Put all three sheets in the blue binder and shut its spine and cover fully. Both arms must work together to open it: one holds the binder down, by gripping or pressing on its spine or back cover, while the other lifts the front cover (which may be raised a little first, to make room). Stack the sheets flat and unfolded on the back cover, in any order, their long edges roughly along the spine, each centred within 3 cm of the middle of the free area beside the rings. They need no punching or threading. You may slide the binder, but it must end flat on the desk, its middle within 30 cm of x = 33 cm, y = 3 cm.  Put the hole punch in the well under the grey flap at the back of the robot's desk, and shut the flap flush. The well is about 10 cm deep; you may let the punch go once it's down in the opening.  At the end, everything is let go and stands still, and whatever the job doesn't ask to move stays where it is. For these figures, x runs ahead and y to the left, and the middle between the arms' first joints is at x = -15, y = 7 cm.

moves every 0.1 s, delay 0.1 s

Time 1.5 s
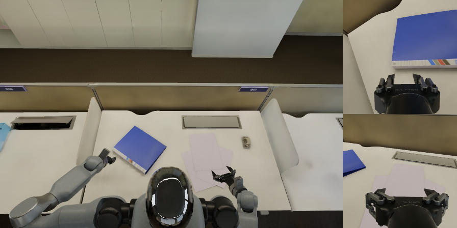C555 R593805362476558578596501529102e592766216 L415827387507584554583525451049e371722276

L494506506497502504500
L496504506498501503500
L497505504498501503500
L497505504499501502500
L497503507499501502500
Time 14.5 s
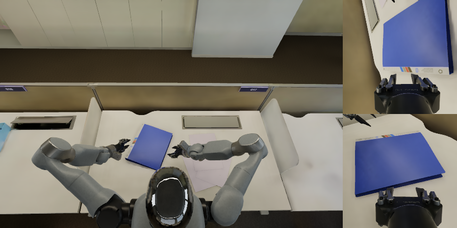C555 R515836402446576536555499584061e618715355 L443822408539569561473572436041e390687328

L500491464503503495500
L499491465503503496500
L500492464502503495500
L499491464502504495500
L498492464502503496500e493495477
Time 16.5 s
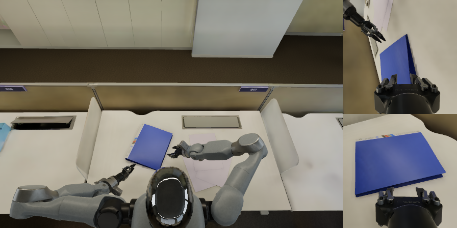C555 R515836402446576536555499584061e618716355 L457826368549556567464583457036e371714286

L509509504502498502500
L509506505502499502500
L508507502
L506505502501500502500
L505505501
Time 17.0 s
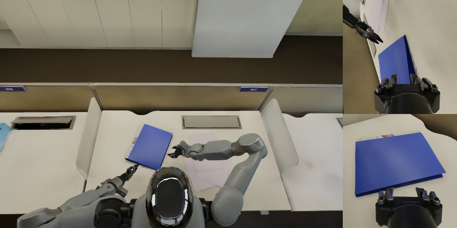C555 R515836402446576536555499584061e618716355 L462830370546556569462583459036e373733267

L504504500
L504504500500500501500
L504505500500500502500
L504504501
L503502501
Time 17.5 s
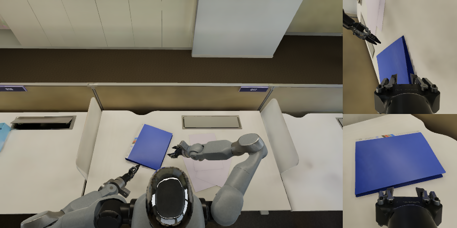C555 R515836402446576536555499584061e618716355 L464832370544556570460582459036e375739264

hold
hold
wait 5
R500502500 L501511510501497500500
R499503501 L501522520501493500500
R499503501 L500518515500494500500
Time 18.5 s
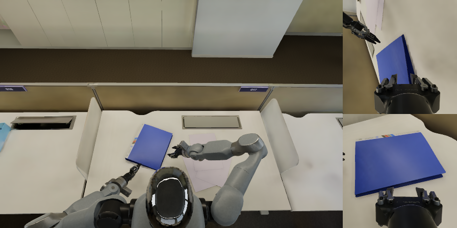C555 R514836402446576536555499584061e618716355 L465835373542556572461582459036e378745263

R499503501 L500510516501496500500
R499504502 L502509520501497500500
R498505502 L503505518500498498500
R498505503 L502499515501499497500
R498504503 L498492510501497492500
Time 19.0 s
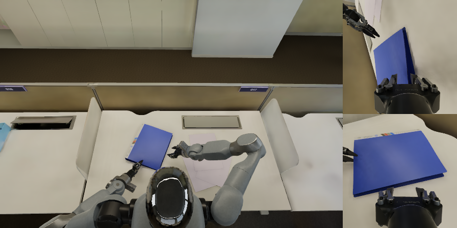C555 R514838402446576536555499584061e617717356 L466840381539555574465583457036e384758262

R498504503 L496487505501496488500
R497504502 L493484503502496487500
R497504502 L492484502503496487500e502496486
R498504503500501500500 L494491501502497493500e503499490
R498504503 L497498501
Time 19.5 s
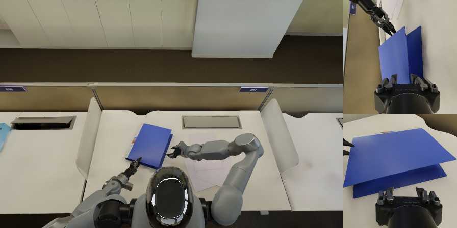C555 R513841403446576536555499584061e615719357 L465834383545544578485590458036e384757258

R488504505 L499498502
R481503507 L499498501
R483501506e492510504 L499498501
R488503505e495511502 L499498502
R489504505
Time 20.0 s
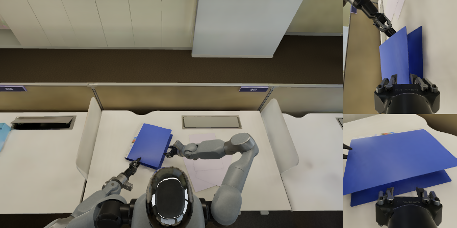C555 R507842406447576536555499583061e611722359 L464834383544544578486590458036e385757258

R489503504
R493502504
R496504502
R498505501
R498505501
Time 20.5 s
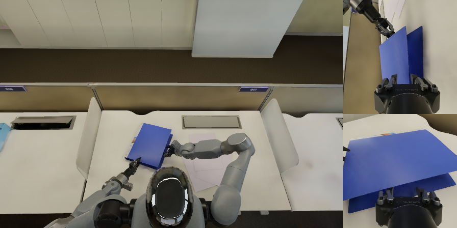C555 R503844407447576536555499583061e608725361 L464833383544543579486590458036e385757258

R499503502
R499503501
R500504500
R500505500
R500503500
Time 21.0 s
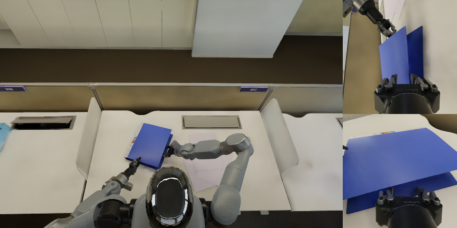C555 R503846407447576536555499583061e607727361 L464833383544543579486590458036e385757258

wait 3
R501502500
R501503500
R501503499
R501504499
R501504499
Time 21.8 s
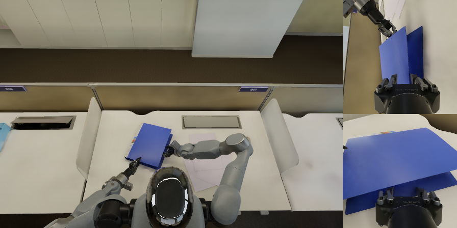C555 R502847408446576537555499583061e606727361 L464833384544543579486590458036e385757258

R502504498
R502504497
R502504497
R502504497
R502504497
R502504497
R502504497
R502504497 L497497501502497495494
R502504497 L495494502504493490494
R502504497 L493494502504492489491
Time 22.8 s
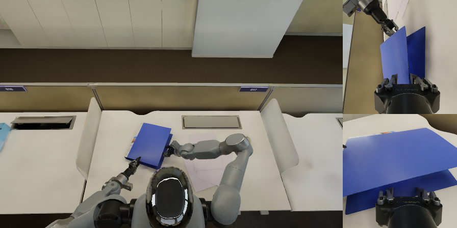C555 R502847408446576537556499583061e606727361 L464832384544539581492591460033e386758256

R502504497 L492495503505492488494
R502504497 L492494504505492488492
R502504497 L492496502504492489495
R502504497 L491495502504491489492
R502504497 L491496501504490489494
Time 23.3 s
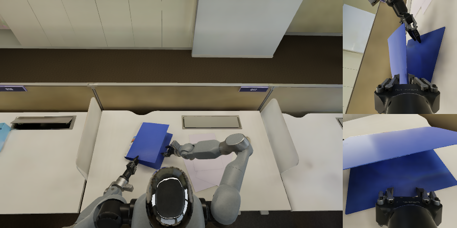C555 R502847408446576537556499583060e606727361 L460828386537522590518593469023e393764249

R502504497 L492497500504490490491
R502504497 L492497500504490490493
R502504497 L492497500503490489492
R502504497 L492498500503491489495
R502504497 L495499500502495494488
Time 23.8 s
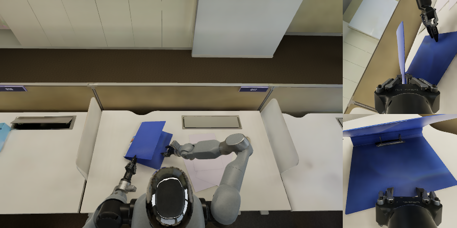C555 R502847408446576537556499583060e606727361 L456824387523509597541589482011e402771243

R502504497 L498502499500499499490
R502504497
R502504497
R502504497
R502504497
R502504497 L495495501498500493497
R503504497 L492489502495500486497
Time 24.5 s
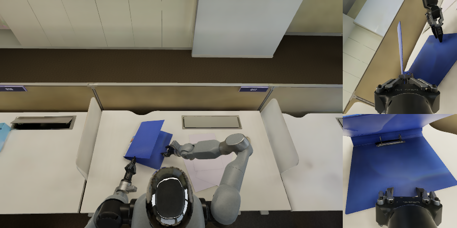C555 R502847408446576537555499583060e606727361 L455824387521507598547587483003e404772242

R503504497 L491486503495500484497
R503504497 L492484503495500483497
R503504497 L491484503495500483497
R503504497 L490484503495501484498
R503504497 L489486504495501484498
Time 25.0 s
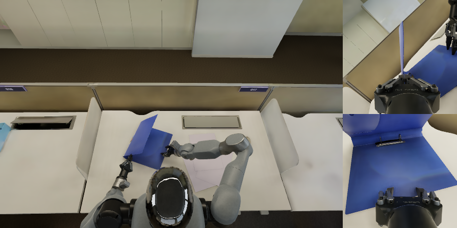C555 R502847408446576537555499583060e606727361 L450818389523511597571566476003e400767240

R503504497 L488487504495501484498e495491497
R503504497 L488488504495501483498e495492497
R503504497 L487488505495500483498
R503504497 L486490505495500484498
R503504497 L486491505496501484498
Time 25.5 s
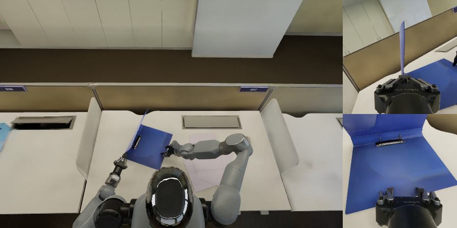C555 R502847408446576537555499583060e606727361 L442812391527513595588537470003e396762240

R503504497 L485493505496501484498
R503504497 L483496505495500484498
R503504497 L483497505495500484498
R503504497 L482499505495501484498
R503504497 L482501506495501484498
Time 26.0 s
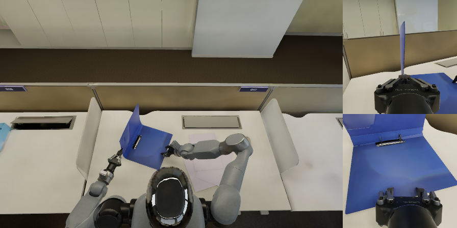C555 R502847408446576537555499583060e606727361 L434809394531513594595505468003e392758242

R503504497 L482502506494500485498
R503504498 L482504506494500484498
R503504498 L481506506495501484498e502508506
R503504497 L479510507495500486498e503511507
R503504497 L478514507495500487498
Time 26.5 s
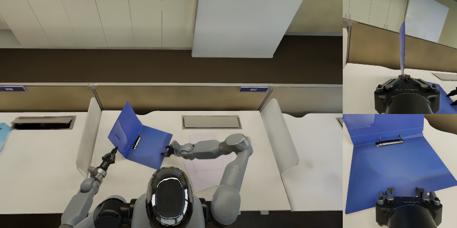C555 R502847408446576537555499583060e606727361 L425810397536512593591473468003e391759246

R511491496498501499500 L482520505497500493514
R518479494497503499500 L485525504499500500510
R513478498 L491520501500500501507
R514483499498505499500 L496510500
R523487498495510498500 L501503500
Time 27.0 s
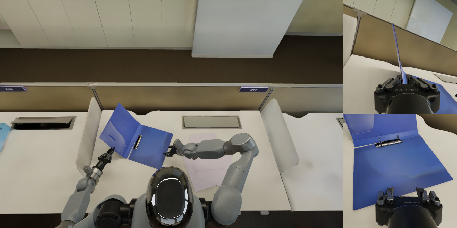C555 R508842406449578536559501581060e612723358 L417818399537512592589465469012e392763250

R527489500494512498492e524499485 L502501500
R527493499493513498492e523503484 L503501499
R528495498493515498491 L503501499
R528495498493514498494 L503501499
R528495499493513498493 L502501499
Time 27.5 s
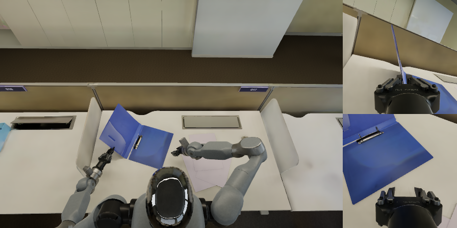C555 R524840404462586536577507564051e621722352 L417819399537512592589465469012e392764250

R529494502493514498495
R528494501493514498493
R529494501494514497495e513500488
R529495501494514497493e512500489
R528496499493514498495
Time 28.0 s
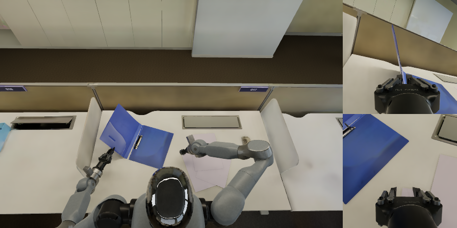C555 R540840402476592531591510541042e627720347 L418819399537512592589465469012e392764250

R526496500493512498493
R523495504495511498494
R519495505497509498500
R510496504499505499500
R508496504499504500500
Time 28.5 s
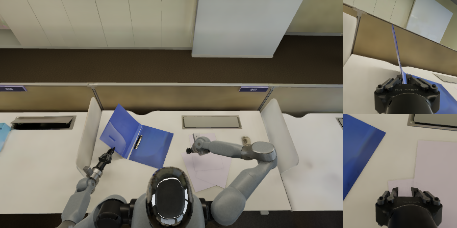C555 R552839401485596524597509522034e630719344 L418819399537512592589465469012e392764250

R509496503498505500500
R510496504499505499500e499492501
R507496504499504499500e498491502
R506497503
R506497503500502499500
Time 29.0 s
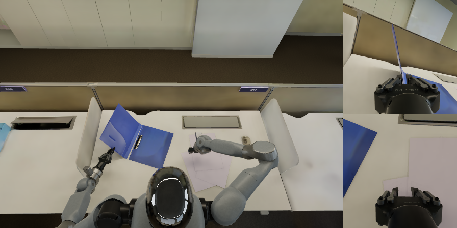C555 R556839400488597521599509515034e631717344 L418819399537512592589465469012e392764250

R506498502499503499500
R506497503499503500500
R505497504500503500500
R503497503e498493502
R500497503e497493503
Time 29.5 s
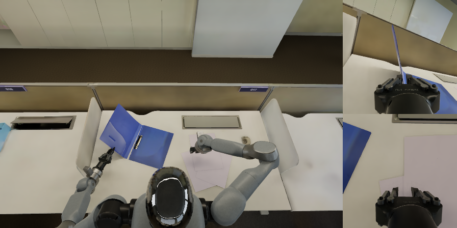C555 R559839400490598520599508510034e631716344 L418819399537512592589465469012e392764250

R499497503
R498498502
R498498502
R499498502
R499498501
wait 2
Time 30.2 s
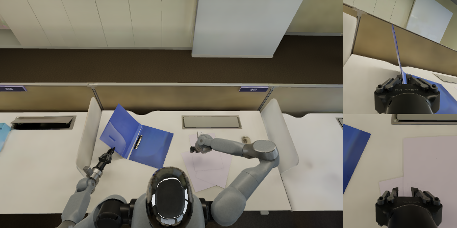C555 R559838401490597520599508510034e630715344 L418819399537512592589465469012e392764250

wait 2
R499508503
R498516506502500500500
R501519504502500500494
R502518499500500500494
R503513499
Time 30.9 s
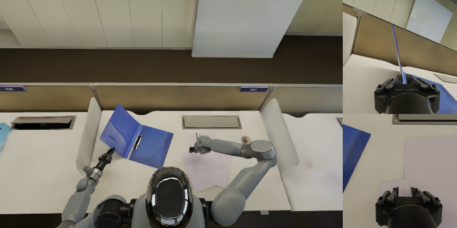C555 R558843403489597523599509510031e629717346 L418819399537512592589465469012e392764250

R502509499
R502505500500500499471
R502503500500500499471
R502502500500500499482
R502502500500500500492
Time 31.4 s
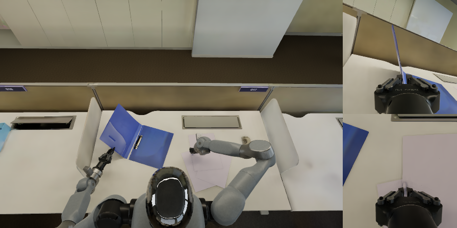C555 R558846403489597522599509510008e628719347 L418819399537512592589465469012e392764250

R502502499500500500492
R502502499500501499492
R501495500
R499488499
R499478501
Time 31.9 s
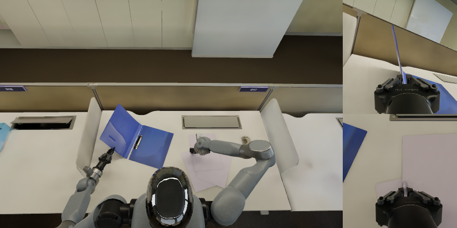C555 R559845402491597522599508509008e628718346 L418819399537512592589465469012e392764250

R499471501
R498480502
R498492501
hold
hold
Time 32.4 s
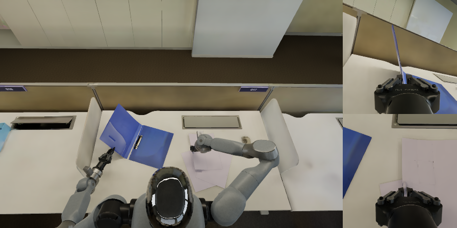C555 R559837403490597523599508509008e630715345 L418819399537512592589465469012e392764250

hold
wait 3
R485498499500505504492
R470496498501510508492
R472498497501508506492
R472499495500508506492
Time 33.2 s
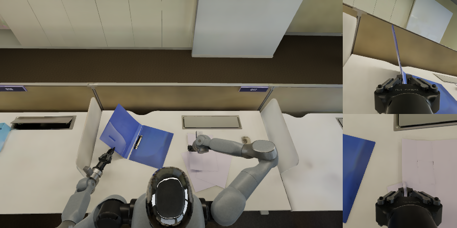C555 R552836402486596525599514500008e630716345 L418819399537512592589465469012e392764250

R466497496500511508492
R472498495500507506492e498519501
R472498495501507506492e499523500
R467497496501511508492
R472498495500508506492
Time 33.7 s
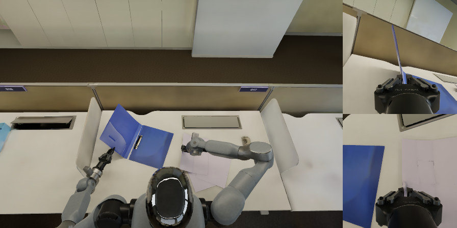C555 R538835402480594529595526483008e628724346 L418819399537512592589465469012e392764250

R471499498500505506492
R467499501500506507492e492527502
R471499501501505506492e493528500
R471501504501503506492
R467502508501501506492
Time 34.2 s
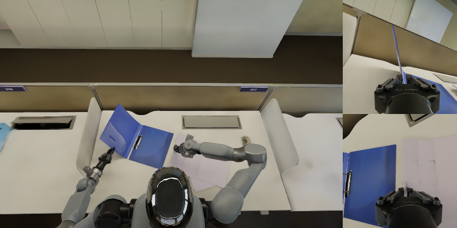C555 R523834402473591533589536474008e624733348 L418819399537512592589465469012e392764250

R468502509501501505492
R469503510501501505492e485526503
R466502510502500506492e485530501
R467503508501500506492
R467503509501500506492
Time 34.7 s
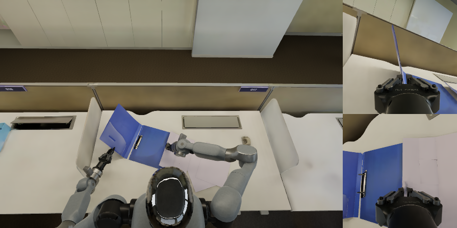C555 R506834406465587535585545474008e616743351 L418819399537512592589465469012e392764250

R466502512502501506492
R469503510502501505492e481521502
R468503510502500505492e481523500
R466504510501500506492
R468502510501500506492
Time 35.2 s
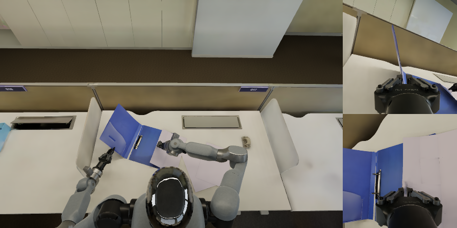C555 R489835411456581538580555476008e606751353 L418819399537512592589465469012e392764250

R469503510501500505492
R467504511501500505492
R470504509501500504492e478518499
R472507509501501503492e476519498
R469512509500501503492
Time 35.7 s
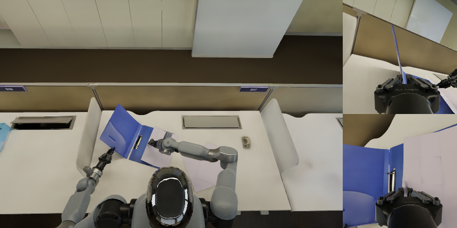C555 R473836416449576540575562477008e595758355 L418819399537512592589465469012e392764250

R470515509
R475516509
R482514507
R487512504e483510497
R494506502500500500514e492508497
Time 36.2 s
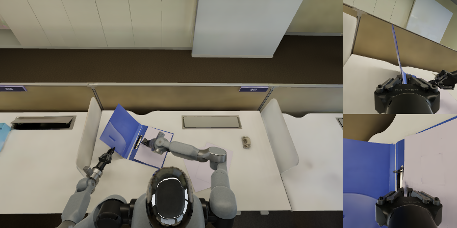C555 R460842420447575540574564477008e582762356 L418819399537512592589465469012e392764250

R498501500500500500506
R502494500500500500514
R503489499500500500509
R506473496501500500507
R510460492
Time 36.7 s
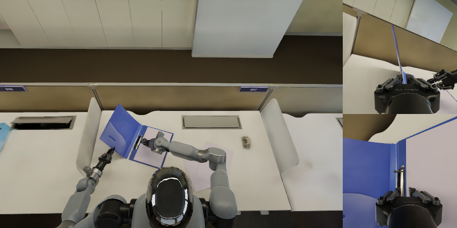C555 R461840420448575540574563477022e583763355 L418819399537512592589465469012e392764250

R520472491500500499500
R529491492499500497500e525500492
R532502492498501496500e523504490
R531502492498501496500
R533502491498500495500
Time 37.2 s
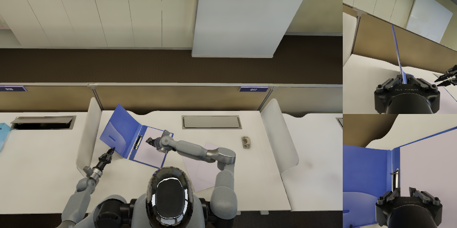C555 R474832416452579539577559475023e594760354 L418819399537512592589465469012e392764250

R531501493499500496500
R531501492499500496500
R534503491498500495500e521501489
R532502492499500495500e519502488
R531502492499501496500
